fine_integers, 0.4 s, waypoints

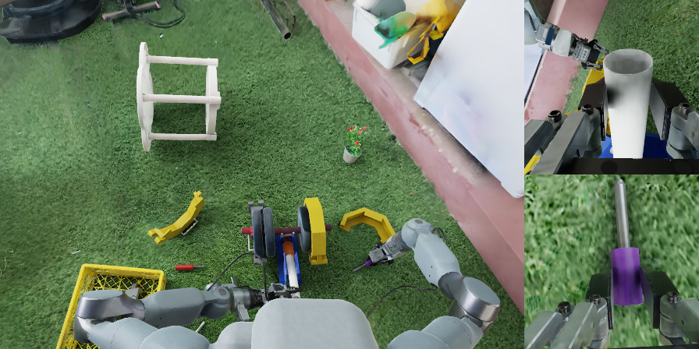R 359 -365 18, -15 31 -94, 89 45 0, 22. L 208 -52 208, 16 -93 -34, -56 19 -80, 29. Camera 63 58 1472, 43 2 -90, 3 -100 -1
35934,-36475,1755,-14882,-24074,-2645,2177,20783,-5182,20837,8503,-22547,16651,2854

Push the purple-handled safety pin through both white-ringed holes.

35940,-36514,1740,-14989,-24019,-2610,0,18054,-4622,16304,7862,-23690,16993,0
